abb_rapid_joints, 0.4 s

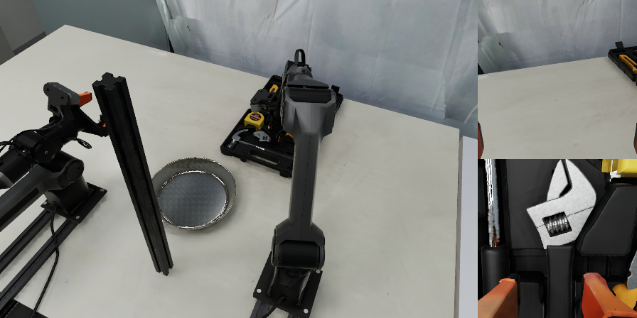R joints 18 127 -95 9 63 -72, 405 -123 50, -3 11 -99, 100 -4 -4, 40. L joints -4 2 -1 1 12 2, 164 276 209, 97 -15 -18, -16 -98 -7, 100. Camera -360 -310 797, 62 25 -74, 39 -92 2
T_ROB_R: MoveAbsJ [18.0,126.8,-95.2,8.6,62.6,-71.9], vmax, fine, tool0;
T_ROB_R: g_MoveTo 39.5;
T_ROB_L: MoveAbsJ [-3.7,1.6,-0.7,0.9,12.4,2.3], vmax, fine, tool0;
T_ROB_L: g_MoveTo 99.8;

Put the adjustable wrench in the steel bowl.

T_ROB_R: MoveAbsJ [18.3,127.9,-93.1,8.9,58.2,-72.0], vmax, fine, tool0;
T_ROB_R: g_MoveTo 39.6;
